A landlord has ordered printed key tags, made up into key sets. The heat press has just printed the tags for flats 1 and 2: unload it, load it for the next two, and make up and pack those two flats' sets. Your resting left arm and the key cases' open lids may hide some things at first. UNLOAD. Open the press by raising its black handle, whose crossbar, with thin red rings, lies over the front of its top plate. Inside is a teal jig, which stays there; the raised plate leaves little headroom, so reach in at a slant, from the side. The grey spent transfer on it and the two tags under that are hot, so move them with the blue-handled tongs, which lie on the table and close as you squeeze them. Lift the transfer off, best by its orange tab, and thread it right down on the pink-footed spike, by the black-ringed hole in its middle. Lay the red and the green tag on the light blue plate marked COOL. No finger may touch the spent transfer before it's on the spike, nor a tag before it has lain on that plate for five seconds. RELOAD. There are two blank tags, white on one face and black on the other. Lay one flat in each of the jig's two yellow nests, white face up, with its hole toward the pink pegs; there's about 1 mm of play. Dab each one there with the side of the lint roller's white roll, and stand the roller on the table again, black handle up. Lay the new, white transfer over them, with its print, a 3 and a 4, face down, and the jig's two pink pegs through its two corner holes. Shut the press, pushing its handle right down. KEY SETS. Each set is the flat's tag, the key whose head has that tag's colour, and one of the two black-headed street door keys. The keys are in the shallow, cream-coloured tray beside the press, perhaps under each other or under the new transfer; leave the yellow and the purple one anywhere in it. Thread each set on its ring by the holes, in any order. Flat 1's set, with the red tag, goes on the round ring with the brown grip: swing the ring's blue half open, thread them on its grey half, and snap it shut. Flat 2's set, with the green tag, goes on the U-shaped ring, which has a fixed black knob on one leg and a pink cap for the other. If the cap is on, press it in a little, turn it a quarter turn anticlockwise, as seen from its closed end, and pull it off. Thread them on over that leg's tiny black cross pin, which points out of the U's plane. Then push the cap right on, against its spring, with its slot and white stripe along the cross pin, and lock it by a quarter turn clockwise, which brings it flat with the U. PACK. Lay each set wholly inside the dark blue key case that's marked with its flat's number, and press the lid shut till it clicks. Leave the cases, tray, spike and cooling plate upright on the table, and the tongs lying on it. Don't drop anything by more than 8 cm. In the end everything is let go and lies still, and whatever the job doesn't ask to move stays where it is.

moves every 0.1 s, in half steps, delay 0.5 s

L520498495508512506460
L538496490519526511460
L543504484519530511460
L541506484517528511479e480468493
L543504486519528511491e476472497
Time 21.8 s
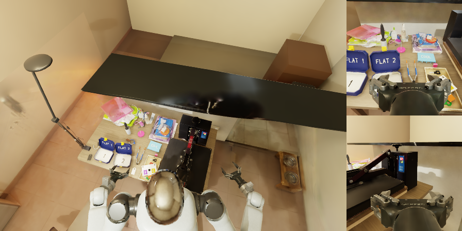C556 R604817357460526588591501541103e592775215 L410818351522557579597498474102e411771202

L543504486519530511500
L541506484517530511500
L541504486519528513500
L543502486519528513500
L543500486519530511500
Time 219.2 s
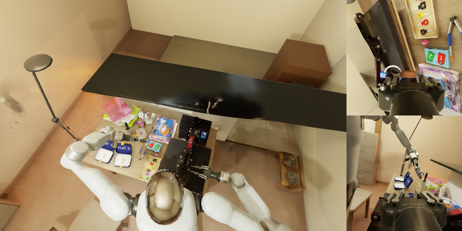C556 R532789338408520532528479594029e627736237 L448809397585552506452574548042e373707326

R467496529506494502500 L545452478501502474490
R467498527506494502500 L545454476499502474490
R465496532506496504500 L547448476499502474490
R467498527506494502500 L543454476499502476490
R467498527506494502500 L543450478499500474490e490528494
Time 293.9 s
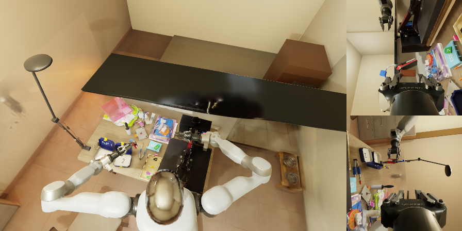C556 R505779398402505520497401510029e626737317 L423803389576506565494600497042e352730280

L458508494477478483490e503486470
L456510494475478483490e503482474
L458512492475478483490
L456510494475476483490
L458514494475476483490
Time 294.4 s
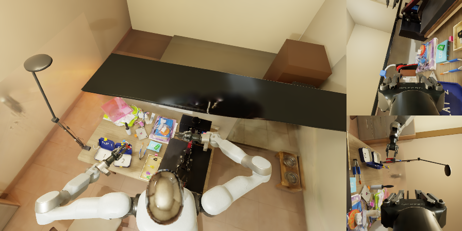C556 R505778398402504520498401510029e626735317 L410809386561515578511595472042e352728268

Re496484508 L456510496477478485490
Re496482508 L456512494475478485490
L452512496475476485490
L456512494475476485490
L456512496475478483490
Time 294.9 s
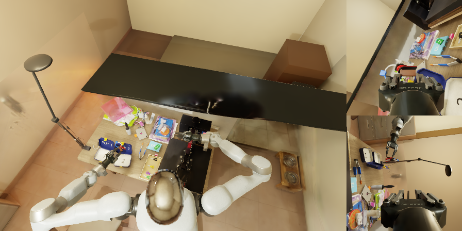C556 R505779398402505520497401510029e626735318 L398814384548527583530584456042e353725260

L456512496477478483490e502486494
L450514498477476485490e502486500
Re496482508 L450518496475476487490
Re496482508 L450516498475476487490
L450516498475476485490
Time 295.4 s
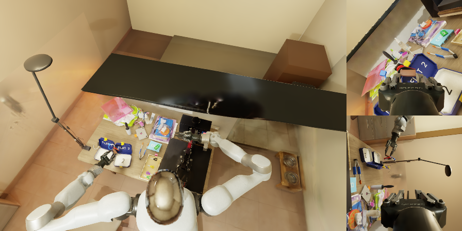C556 R505779398402505520497401510029e625732319 L384821381533544583554564445042e355723253

L448516500475476485490
L448516502477476485490
L450516506477478485490
L450516504475478485490
Re494482508 L468504509488486493490
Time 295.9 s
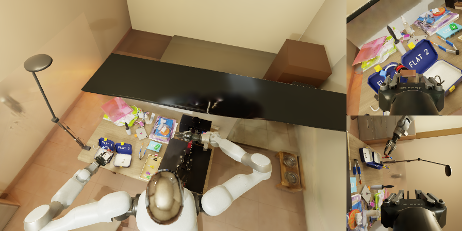C556 R505778398402505520497401510029e625731320 L372827378523560577573541445042e355721252

Re494480508 L474504507490488492490
L474510503485486489490
L468506507488486493490
L480500509494490496490
L488500509496492494490
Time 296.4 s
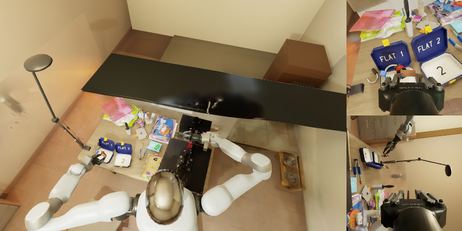C556 R505779398402504520498401510029e625730320 L360833377518574565587519454042e354723255

L490502506494492494490
Re494482508 L486500507494492496490
Re494482508 L490498508496494494490
L490500508496494494490e497498518
L488500509496494496490
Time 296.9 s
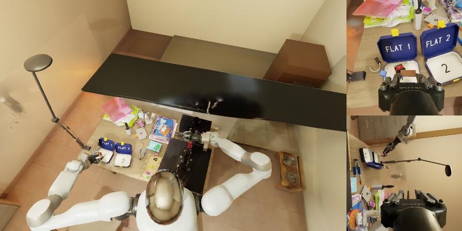C556 R505779398402505520497401510029e624728321 L354836376516580558592510461042e354724258

L490502506494494496490
L494500504496496496490
Re494486506 L498496508
Re496486506 L500496508
L504496508
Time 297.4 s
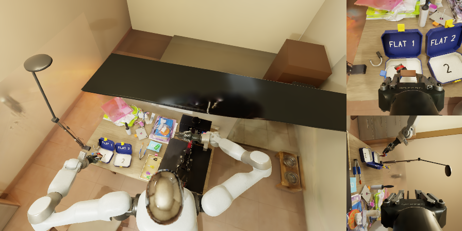C556 R505778398402505520497401510029e624726322 L350837376516583554594503467042e353724261

L504494508
L504494508
L504496506
L504498504
hold
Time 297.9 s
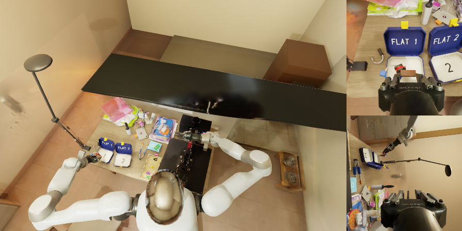C556 R505779398402505520497401510029e623725323 L349838376516584552595501469042e353724263

hold
hold
hold
hold
hold
